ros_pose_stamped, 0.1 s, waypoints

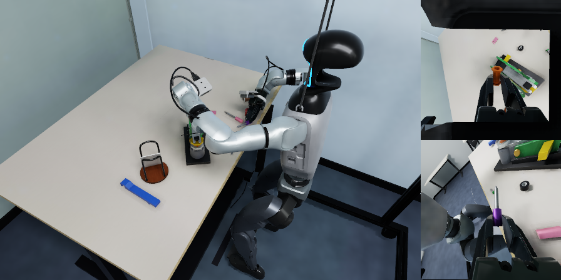R 204 -98 67, -2 85 -52, 83 -28 -48, 16. L 358 77 206, 23 -60 -77, -85 26 -45, 14. Camera -94 711 843, 35 -59 -73, -86 -52 1
right_pose: {position: {x: 0.2044, y: -0.0976, z: 0.0666}, orientation: {x: -0.767, y: -0.417, z: -0.222, w: 0.434}}
right_gripper: {position: 0.0159}
left_pose: {position: {x: 0.3584, y: 0.0773, z: 0.2064}, orientation: {x: 0.510, y: -0.789, z: 0.334, w: 0.071}}
left_gripper: {position: 0.0136}

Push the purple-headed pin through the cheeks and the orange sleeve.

right_pose: {position: {x: 0.2156, y: -0.1011, z: 0.0807}, orientation: {x: -0.791, y: -0.325, z: -0.216, w: 0.472}}
right_gripper: {position: 0.0000}
left_pose: {position: {x: 0.3708, y: 0.0600, z: 0.1955}, orientation: {x: 0.451, y: -0.845, z: 0.287, w: 0.020}}
left_gripper: {position: 0.0000}
